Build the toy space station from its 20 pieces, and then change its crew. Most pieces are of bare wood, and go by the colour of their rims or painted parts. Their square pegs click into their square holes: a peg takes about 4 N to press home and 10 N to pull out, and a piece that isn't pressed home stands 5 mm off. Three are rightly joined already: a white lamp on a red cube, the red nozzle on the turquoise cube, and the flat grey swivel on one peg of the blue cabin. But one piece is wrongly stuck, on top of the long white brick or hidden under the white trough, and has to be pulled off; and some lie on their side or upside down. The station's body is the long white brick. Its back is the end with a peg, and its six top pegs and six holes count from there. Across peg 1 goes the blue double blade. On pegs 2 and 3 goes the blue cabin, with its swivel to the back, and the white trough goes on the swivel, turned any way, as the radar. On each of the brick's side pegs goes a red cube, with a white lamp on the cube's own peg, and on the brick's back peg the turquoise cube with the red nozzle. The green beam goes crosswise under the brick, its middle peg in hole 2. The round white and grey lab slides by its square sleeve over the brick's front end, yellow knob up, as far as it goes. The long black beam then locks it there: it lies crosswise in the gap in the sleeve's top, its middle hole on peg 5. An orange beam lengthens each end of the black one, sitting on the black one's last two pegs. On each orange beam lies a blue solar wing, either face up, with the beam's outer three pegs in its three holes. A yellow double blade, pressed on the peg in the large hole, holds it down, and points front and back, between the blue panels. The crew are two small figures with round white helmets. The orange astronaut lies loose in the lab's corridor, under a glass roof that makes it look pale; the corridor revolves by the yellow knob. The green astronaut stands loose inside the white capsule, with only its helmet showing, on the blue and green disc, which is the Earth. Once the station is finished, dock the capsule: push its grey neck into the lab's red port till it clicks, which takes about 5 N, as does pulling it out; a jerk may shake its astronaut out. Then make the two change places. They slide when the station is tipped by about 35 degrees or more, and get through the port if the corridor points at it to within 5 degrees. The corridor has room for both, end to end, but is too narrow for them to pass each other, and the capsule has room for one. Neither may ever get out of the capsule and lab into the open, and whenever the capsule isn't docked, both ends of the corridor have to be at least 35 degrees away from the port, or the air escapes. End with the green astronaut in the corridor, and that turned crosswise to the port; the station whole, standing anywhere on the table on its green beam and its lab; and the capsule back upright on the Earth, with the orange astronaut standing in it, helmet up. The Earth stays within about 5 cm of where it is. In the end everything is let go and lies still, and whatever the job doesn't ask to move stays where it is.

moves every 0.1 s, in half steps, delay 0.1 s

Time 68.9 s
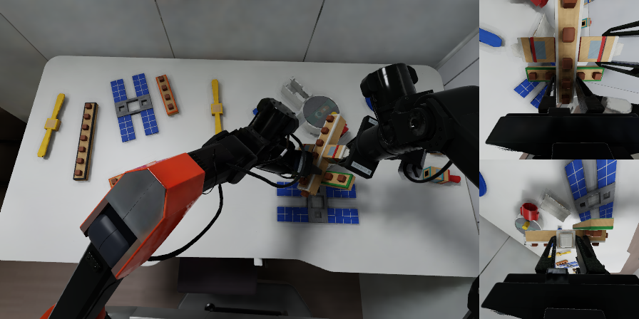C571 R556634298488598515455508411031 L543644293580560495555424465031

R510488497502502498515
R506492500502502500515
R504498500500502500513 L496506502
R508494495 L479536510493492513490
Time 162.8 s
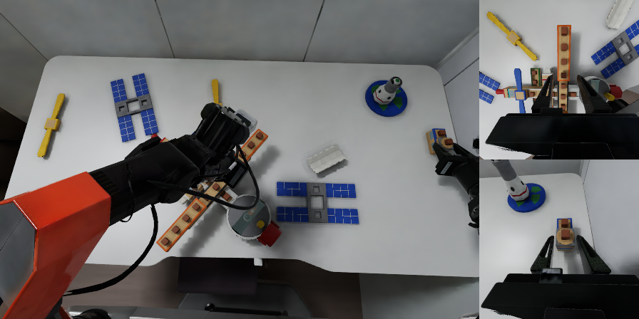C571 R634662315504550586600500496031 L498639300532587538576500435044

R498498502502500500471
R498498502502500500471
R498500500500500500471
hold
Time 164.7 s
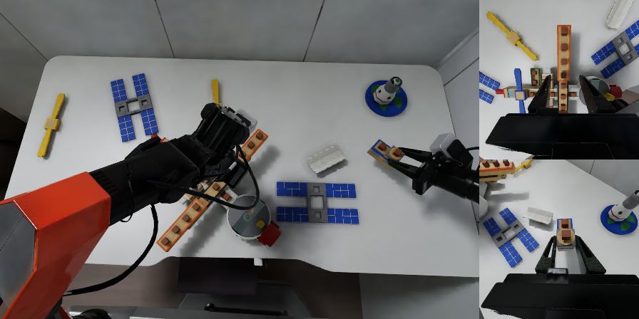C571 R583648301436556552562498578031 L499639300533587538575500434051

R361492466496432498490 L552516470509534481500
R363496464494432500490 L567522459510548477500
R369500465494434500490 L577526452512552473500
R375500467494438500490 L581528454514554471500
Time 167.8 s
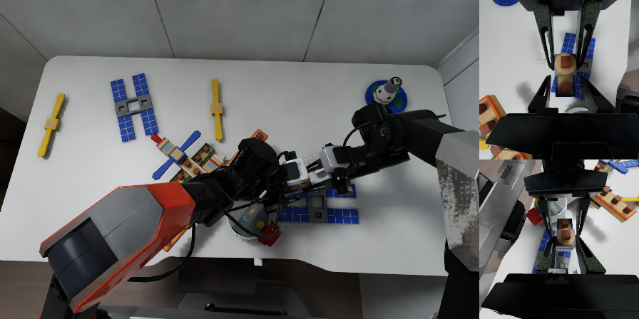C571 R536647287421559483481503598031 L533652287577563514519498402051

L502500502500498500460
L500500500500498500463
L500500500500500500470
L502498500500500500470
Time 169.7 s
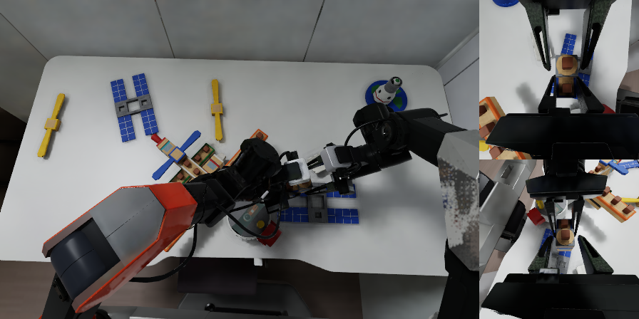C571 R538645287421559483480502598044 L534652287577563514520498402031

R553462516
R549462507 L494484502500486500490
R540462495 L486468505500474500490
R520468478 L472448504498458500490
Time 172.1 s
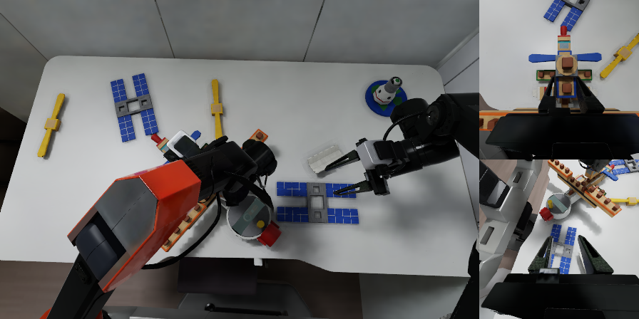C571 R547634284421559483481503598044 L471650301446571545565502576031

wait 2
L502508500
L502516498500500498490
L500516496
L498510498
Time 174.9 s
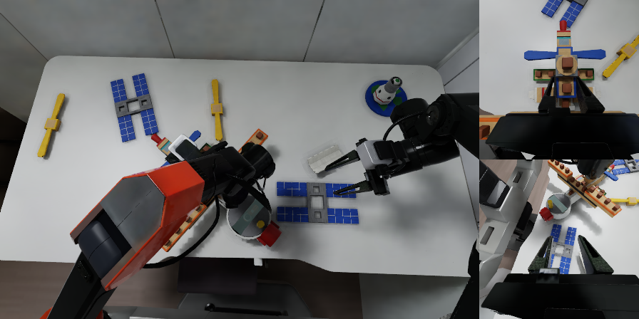C571 R547634284421559483481503598044 L471654301446570546566501575031

L499524492492498499490
L498522494494498498490
L496520494
L500520494
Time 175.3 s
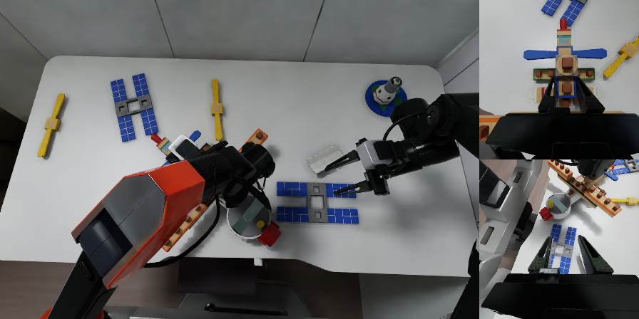C571 R547634284421559483481503598044 L471655301447571546566501575031

L504518494
L504518494
L504518494
L502518494
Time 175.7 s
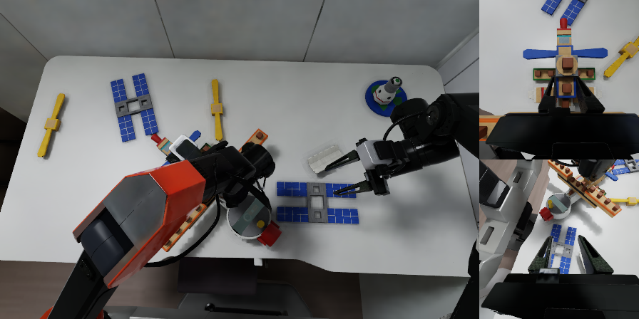C571 R547634284421559483481503598044 L471655301446571545565501576031

L502518494
L502518494
L502518494
L502516494
L502516494
L502516494
L502516494
L502516494
L502516494
L502516494
L502506498500502500490
L502494500502502500490
L502494500502502500514
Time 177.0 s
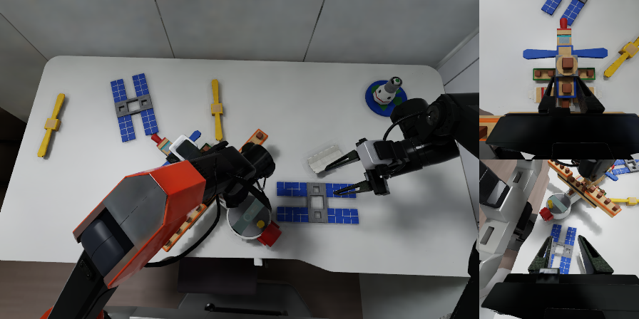C571 R547634284421559483481503598044 L471655301446571546565501576032

L502496500500500500514
L502496500500500500512
L500494500
L498494498
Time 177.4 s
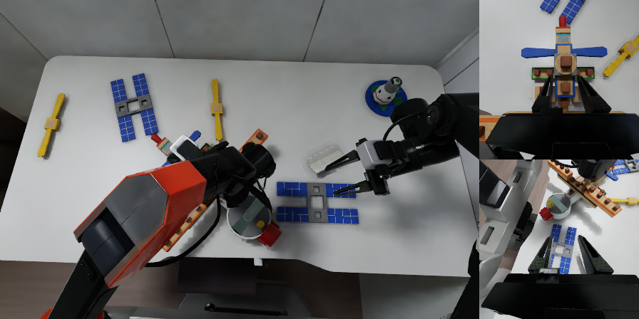C571 R547634284421559483481503598044 L472656301447571546565500576044

L498494498
L498494498
R509500483 L506476496
R516500467 L511460491
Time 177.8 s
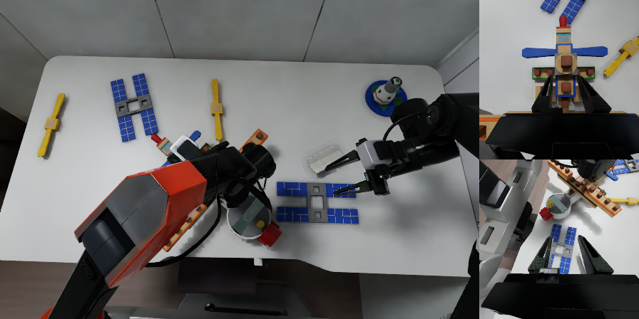C571 R547634283421559483481503598044 L471655300446571545565502576044

R522498446 L523442486
R527498436 L527430482
R522498444 L553436490508528497522
R517498461 L578446498512552495522
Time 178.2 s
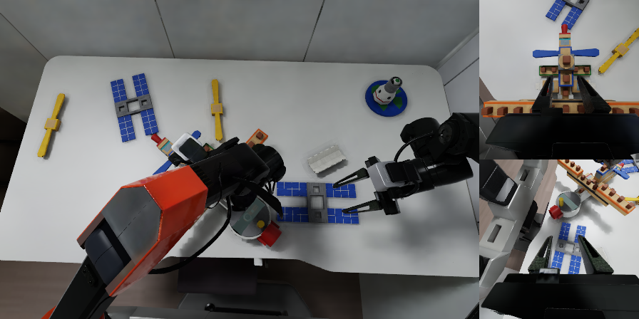C571 R552634273421559483481503598044 L477644298448570549570502571054

R509498481 L596462499514564493512
R504498494 L600472503514568493500
L601486505514568493500
L599496505512566493500
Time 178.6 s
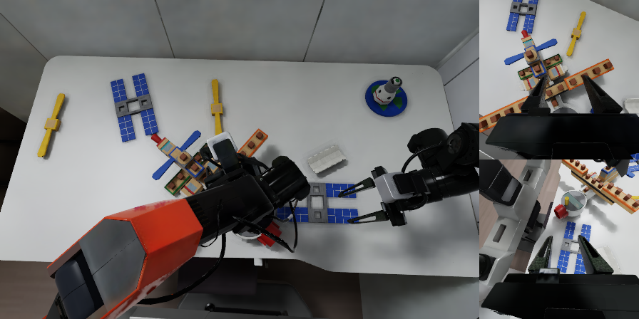C571 R552634270421559483481503598044 L497640299480566572595497530065

L599508507512568495500
L599514509512568495500
L597522511512566495500
L595524515512566495500
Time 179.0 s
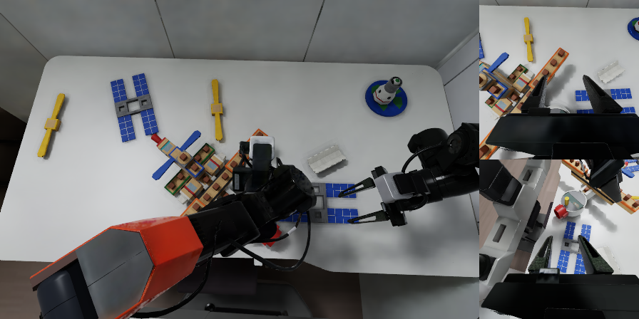C571 R552634270421559483481503598044 L518640301521560578598493479065

L591534515510566497500
L586544518510564499500
L584548520510564499500
L586550520510564499500
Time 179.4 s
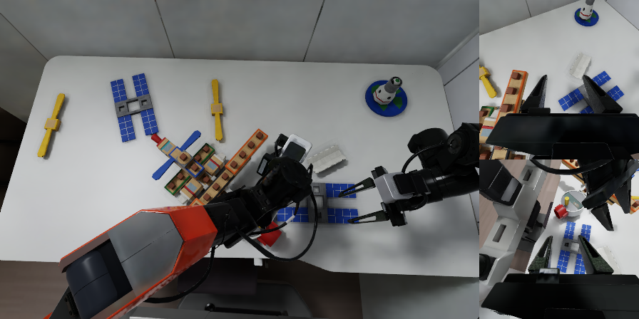C571 R552634270421559483481503598044 L538645302558553562575495434065

L570552521508554499500
L555550518508544499500
L535544515506530502500
L523536512502520502500
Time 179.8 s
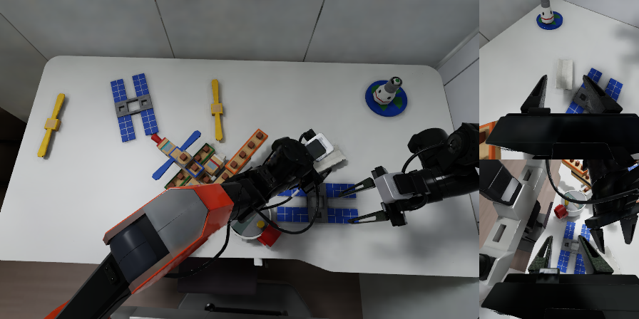C571 R552634270421559483481503598044 L551652304576549542549500413065

L511524507500510502500
L500512506
L498506502
L498502502
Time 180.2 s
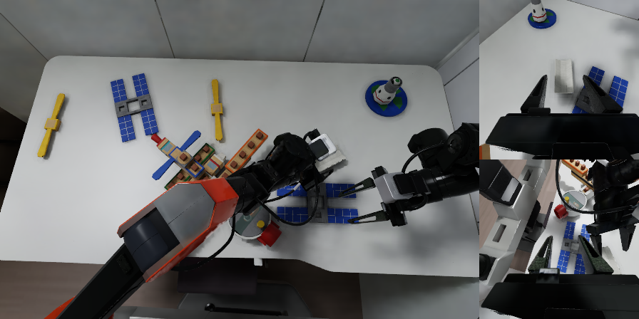C571 R552634270421559483481503598044 L552655305578550539545500411065

L498500504
L498502504
L498502502
hold
hold
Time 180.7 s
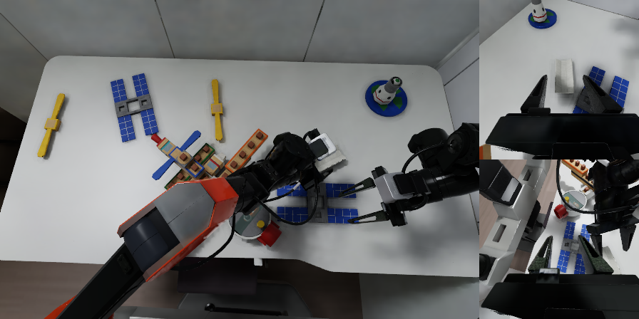C571 R552634270421559483481503598044 L552655305577550539545500411065

hold
L508512503
L514526505
L520540505
L522548504
L520544503
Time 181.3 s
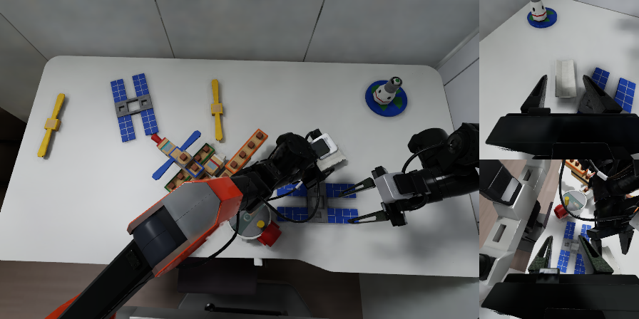C571 R552634270421559483481503598044 L555659307578549539545501411065

L518538503
L514528501
L512522499
L510514497
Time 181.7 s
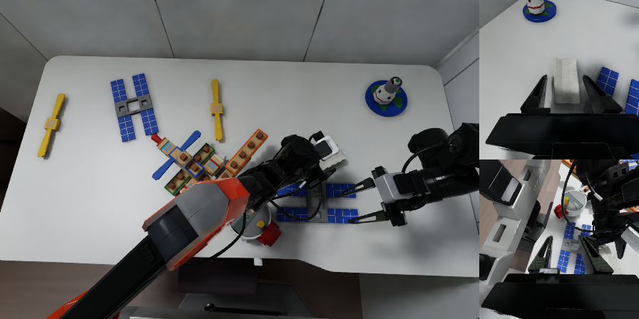C571 R552634270421559483481503598044 L558664308578549539545501411065

L508510497
L504504498500502502460
L502502496500502502460
L502500498500500500460
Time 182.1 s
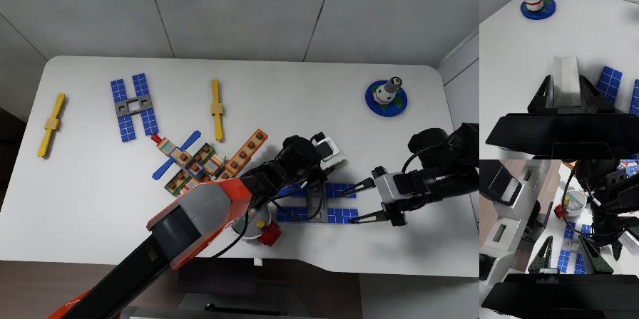C571 R552634270421559483481503598044 L558666308577550539544501410044

L502498498500500500460
L502500498500500500460
L504500498500500500460
L502498498
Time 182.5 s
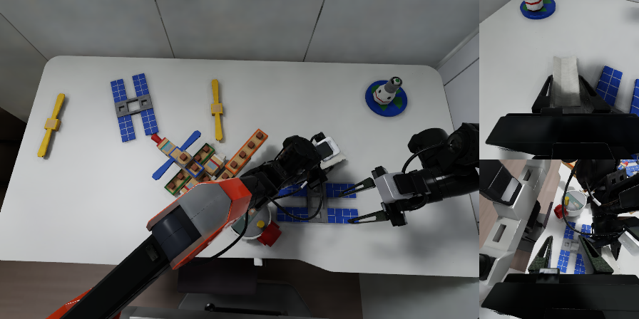C571 R552634270421559483481503598044 L558666308577550539544501410044

L502500498
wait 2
L502474500
L502450502
L478432502500496498490
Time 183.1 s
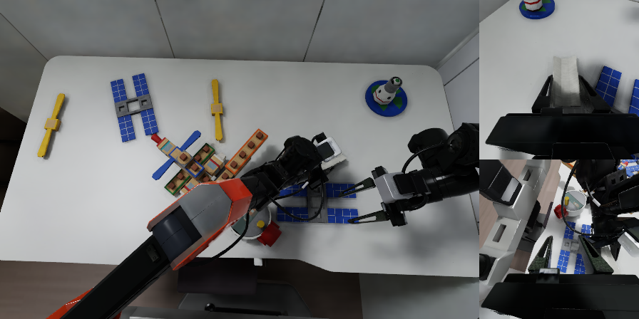C571 R552634270421559483481503598044 L558665307576553538544501410044

L458408507504492496490
L422402506504488496490
L396404506504484496490
L378414505502482496490
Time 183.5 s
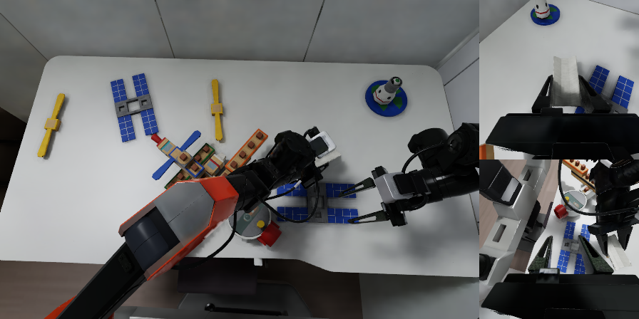C571 R552634270421559483481503598044 L546653306574552543549501413044

L376420501504482496490
L372426501504482496490
L370432499502484496490
L364436500502482496490
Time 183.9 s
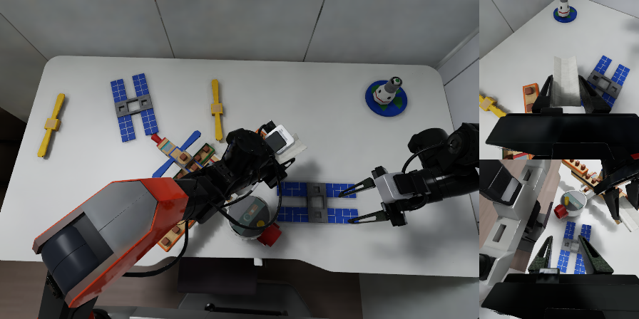C571 R552634270421559483481503598044 L519641306568552551560501420044

L360440500504482498490
L358446498504482498490
L356452498504482496490
L356462498504480496490
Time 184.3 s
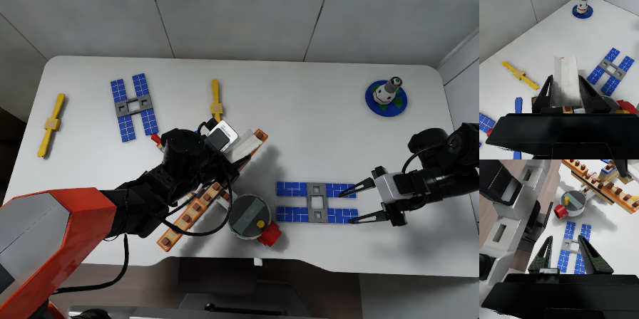C571 R552634270421559483481503598044 L496635305564552557567500426044

L354470499504480498490
L376488499504484500490
L396502502504484500490
L442520500502490500490
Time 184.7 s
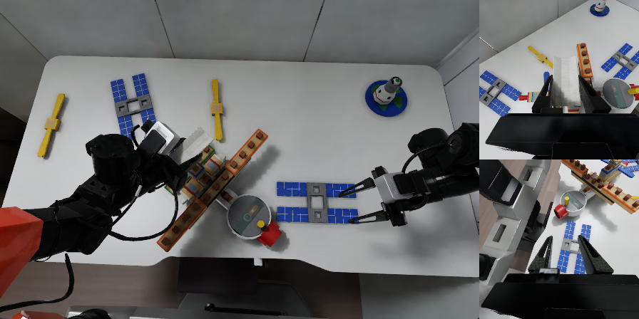C571 R552634270421559483481503598044 L473633304558550564574501433044

L476532500
L496524500
L498518498
L500504500
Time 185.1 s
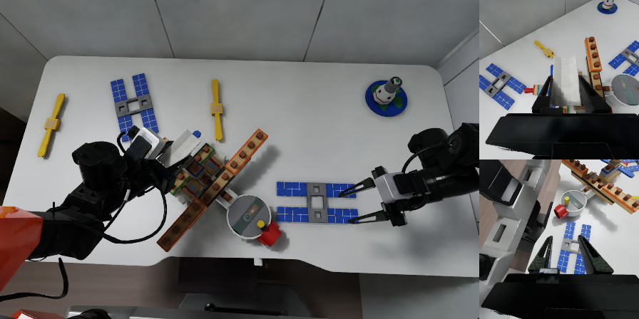C571 R552634270421559483481503598044 L470637304556550566576501434044

hold
hold
L498508502
L498514500
L498518498496500500490
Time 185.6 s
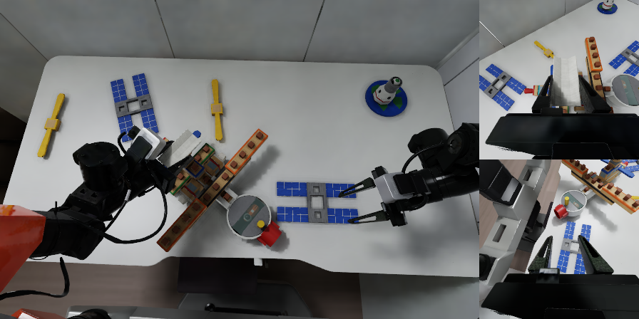C571 R552634270421559483481503598044 L470637304557549566575502434044

L498516498
L498510500
L498510498
L496508500
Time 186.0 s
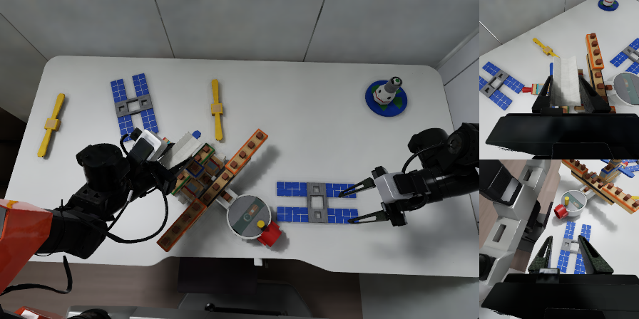C571 R552634270421559483481503598044 L470639304557550565575501434044

L500506498
L504506496
L502508498
L500510502
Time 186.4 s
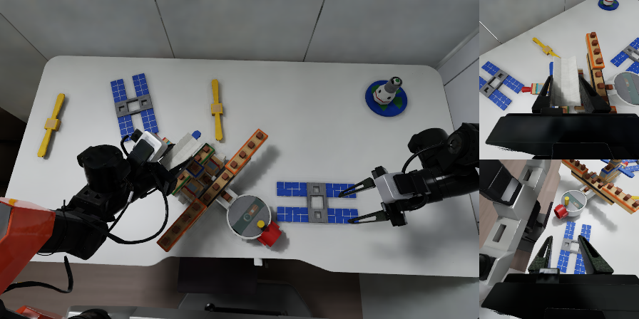C571 R552634270421559483481503598044 L470640304556550566575501434044

L498508504
L498504502
hold
hold
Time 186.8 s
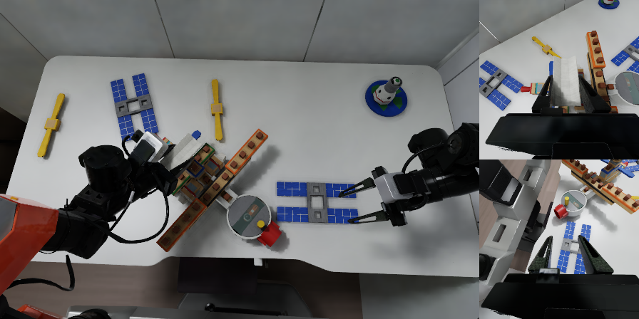C571 R552634270421559483481503598044 L470641304557550565575501434044

L498504500
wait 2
L500508500
L500514498
L500516496
L500518494496500502490
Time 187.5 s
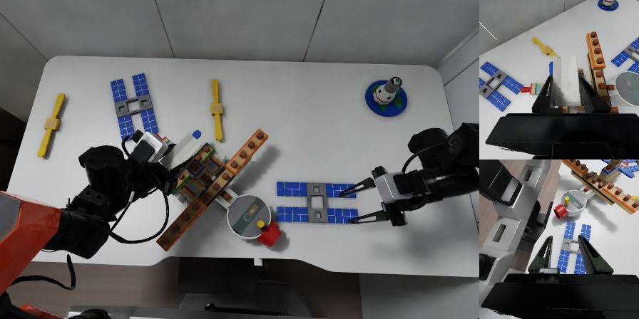C571 R552634270421559483481503598044 L470641304557549566575501434044

L497518492494500504490
L498516494494500502490
L498514494494500502490
L500514494
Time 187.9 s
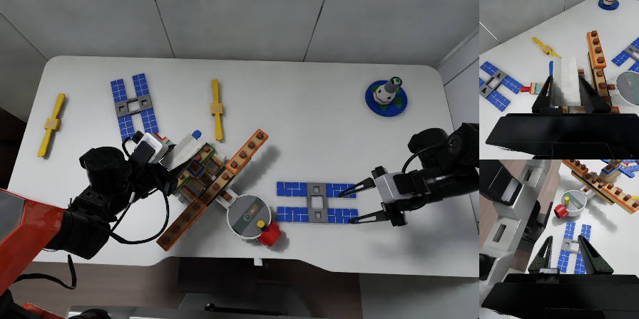C571 R552634270421559483481503598044 L470641304557549566575501434044

L500514494
L500512494
L500512496
L500508496
L500508496
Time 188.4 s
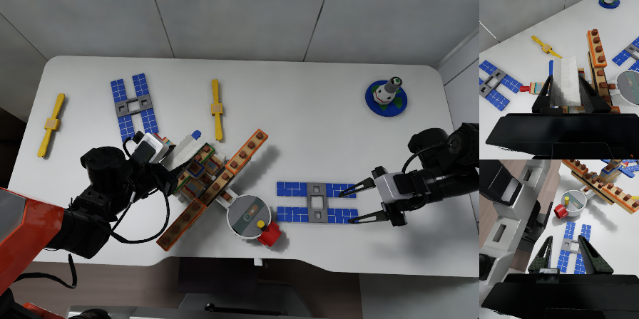C571 R552634270421559483481503598044 L470642304557550565575501434044

L500508496
L500508496
L500508496
L500506496
L500506496
L500506496
L500506496
L500506496
L500498500500500500490
L502490502502500500490
L502490502502500500514
L502492502502500500514
L502492502502500498513
L504480506508502495500
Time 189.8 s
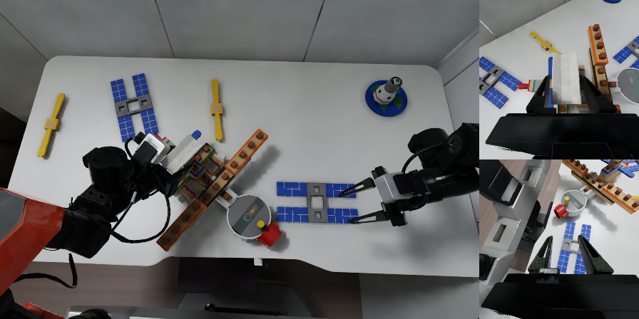C571 R552634270421559483481503598044 L469644303556553564576500434056

L505478508508502495500
L503478508508500497500
L502482506508500497500
L496470496
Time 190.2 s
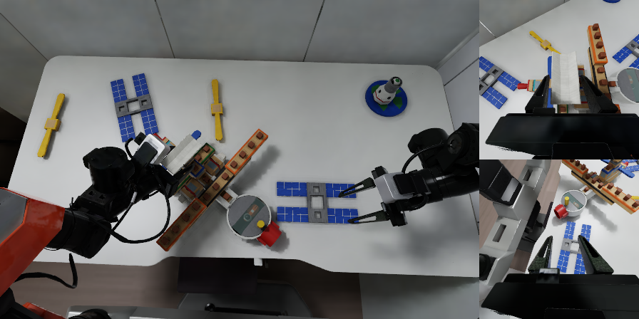C571 R552634270421559483481503598044 L470643304556552565575500434057

L487460487
L478442476
L472428472
L451446516506480498500
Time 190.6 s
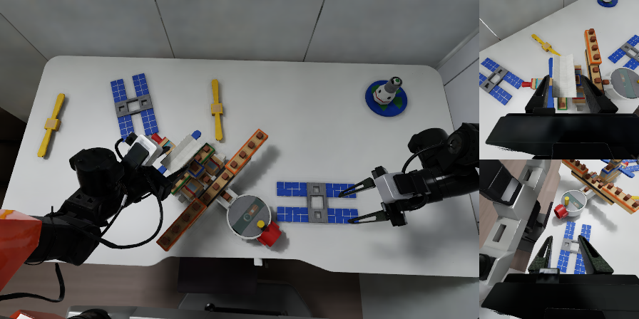C571 R552634270421559483481503598044 L465634300555552565576500435057

L430468563508462497500
L427512594502452500500
L433544603498450502500
L442564607496452502500
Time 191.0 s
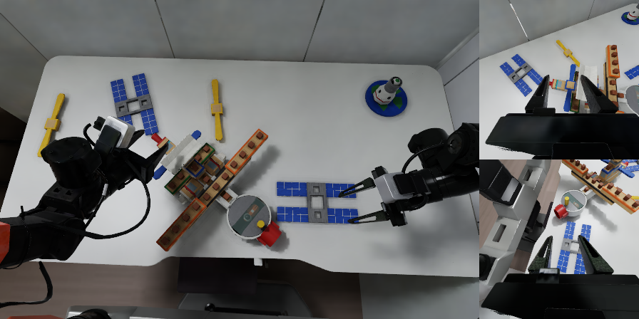C571 R552634270421559483481503598044 L453633314535549580591501459057

L445572604496452500500
L448574606496452500500
L452576606496452500500
L454576606496452500500
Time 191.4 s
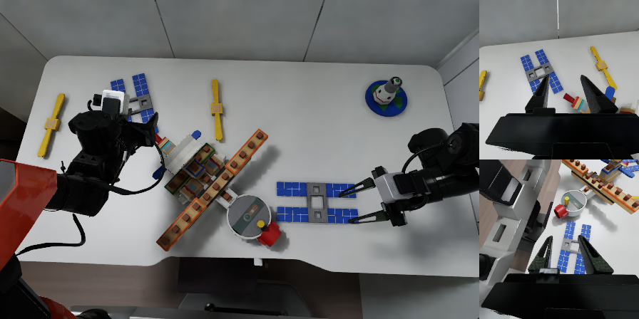C571 R552634270421559483481503598044 L443643335506548588600500493057

L455578602496454500500
L460570589496460500500
L465564575496466500500
L476548552496476500500
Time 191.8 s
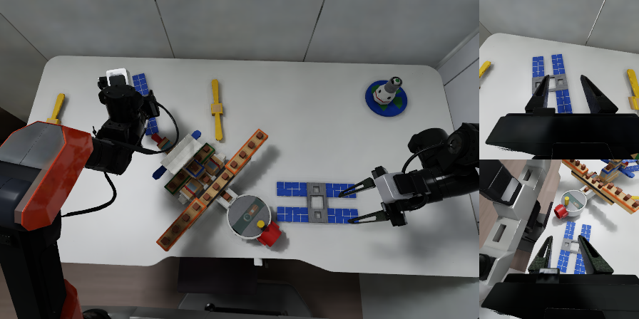C571 R552634270421559483481503598044 L435654353481549585597500522057

L483534537498484500500
L489520519498492500500
L495508508
L496504500
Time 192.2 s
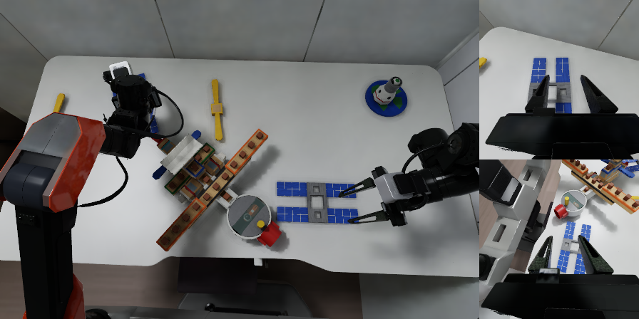C571 R552634270421559483481503598044 L433658358475550583596500529057

hold
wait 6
L496514506
L495528514
L493544521
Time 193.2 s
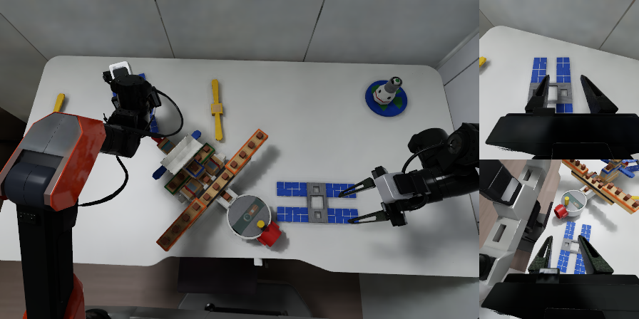C571 R552634270421559483481503598044 L432660359474550583596500529057

L492550523
L493546521
L493538517
L497526512
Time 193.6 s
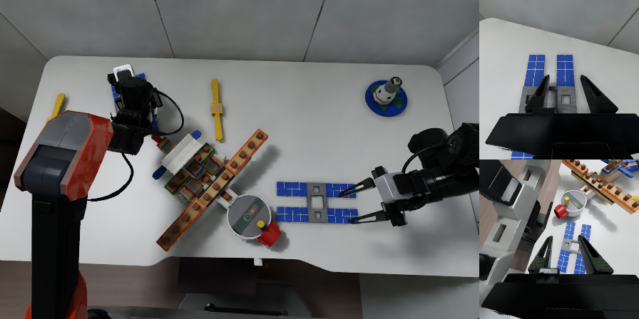C571 R552634270421559483481503598044 L430668363474550582595500530057

L497518510
L501510508
L500508506
L500506502500500502460
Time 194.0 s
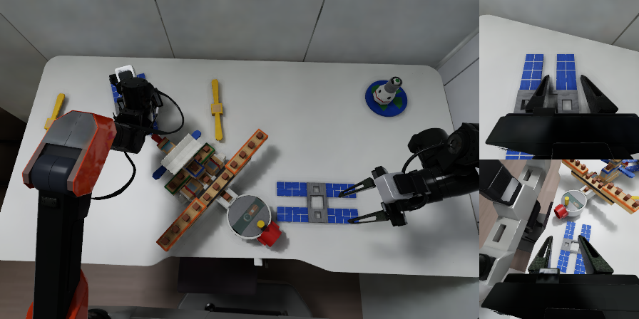C571 R552634270421559483481503598044 L430669364474550583595500530057

L500506500498500502460
L504506500498502500460
L504506498498502500465
L504506498498502500465
